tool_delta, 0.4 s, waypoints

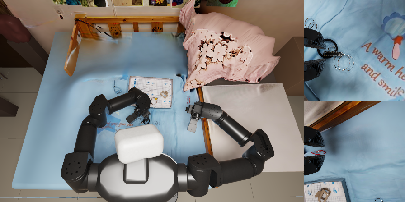R 272 1120 423, 4 94 34, -96 -6 26, 16. L -48 1249 408, 0 100 0, -65 0 76, 21. Camera 1320, 1 91 40, 100 -1 0

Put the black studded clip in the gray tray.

R500500500500500500501 L503500534500500500499
